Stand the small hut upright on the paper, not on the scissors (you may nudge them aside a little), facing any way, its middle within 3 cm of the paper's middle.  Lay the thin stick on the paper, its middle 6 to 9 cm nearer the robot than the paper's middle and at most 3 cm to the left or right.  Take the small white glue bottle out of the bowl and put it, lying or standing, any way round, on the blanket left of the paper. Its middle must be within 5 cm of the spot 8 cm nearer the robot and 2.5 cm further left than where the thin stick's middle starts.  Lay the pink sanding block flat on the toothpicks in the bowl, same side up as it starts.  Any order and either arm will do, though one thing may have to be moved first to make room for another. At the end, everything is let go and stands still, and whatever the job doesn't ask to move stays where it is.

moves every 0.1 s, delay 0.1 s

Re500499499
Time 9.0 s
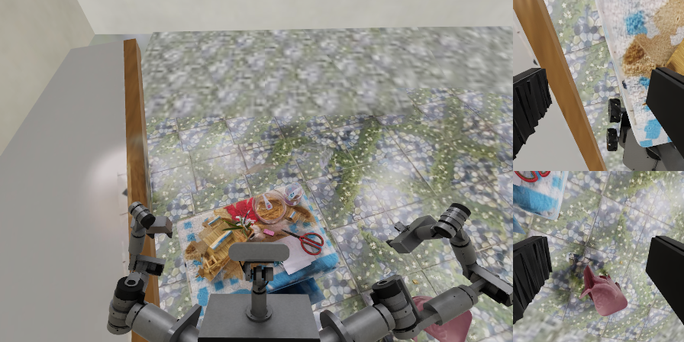C556 R631761343504596529578479559072e675736304 L388805362501600504600499502072e373790326

R499499502500501500500e501493498 L497501498
R497498504499502500500e502487496 L497501498
R496498506498504500500e503480495 L498500499
R496499507497505500500e503475494
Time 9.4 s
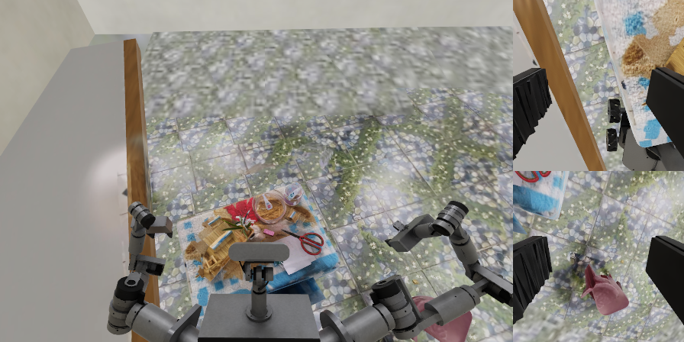C556 R629761346504596526580481557072e676730302 L388805362501600504600499502072e373790326

R495500509496505500500e502470494
R493500513496506500500e500464495
R492501516497508500500e497458498
R491502519497509499500e492454501
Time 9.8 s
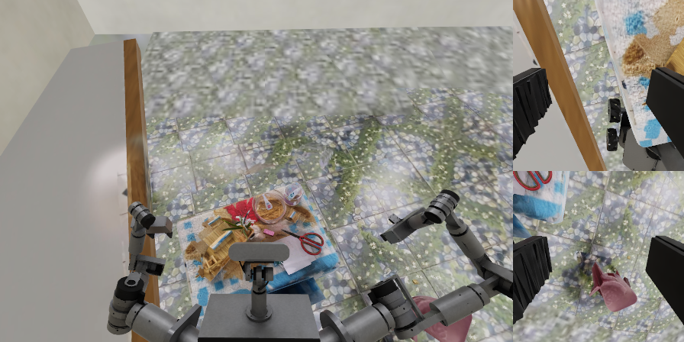C556 R626761352505598521586485550072e674714302 L387805362501600504600499502072e373790326

R490504523497510499500e487451506
R488507528498510498500e481449510
R487510532499510497500e474449515
R486513536501511497500e467451520
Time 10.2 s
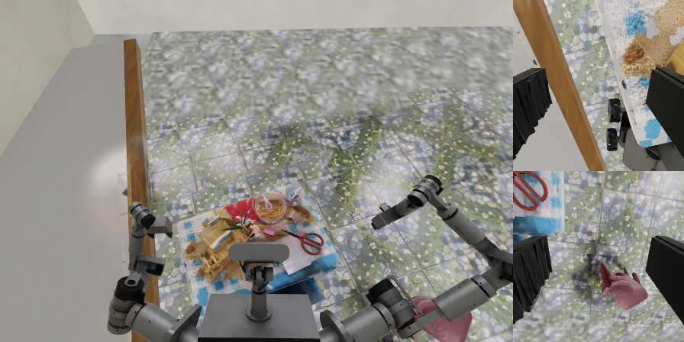C556 R620764364508598518591486538072e667697306 L387805362501600504600499502072e373790326

R485515540502510497500e460455525
R482517544504509497500e453460530
R478521548506508496500e447466534
R474524550507505496500e440474537
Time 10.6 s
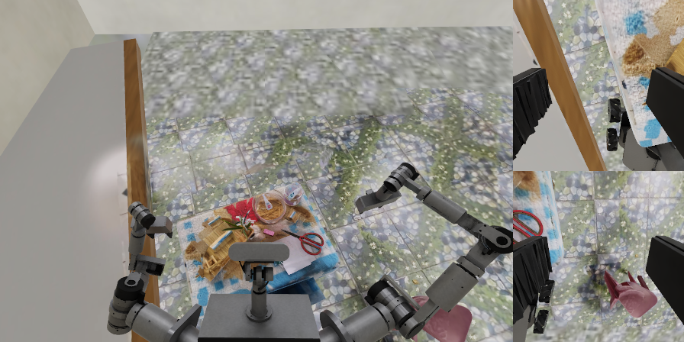C556 R610772387515596524596480521072e644679320 L387805362501600504600499502072e373790326

R468527551508503497500e436482538
R463530549508501498500e433492537
R456533548509498499500e430501536
R447536544509496500500e430509533
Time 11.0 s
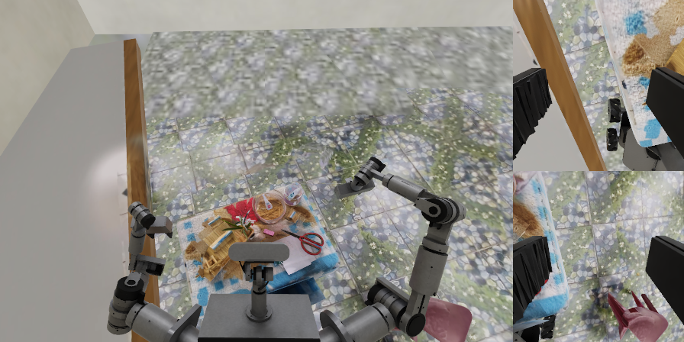C556 R596783407516592536596477517072e621676333 L387805362501600504600499502072e373790326

R440539537509494502500e432517529
R432541530508492504500e435523524
R428542520506490505500e438527519
R425543511505489506500e442530513
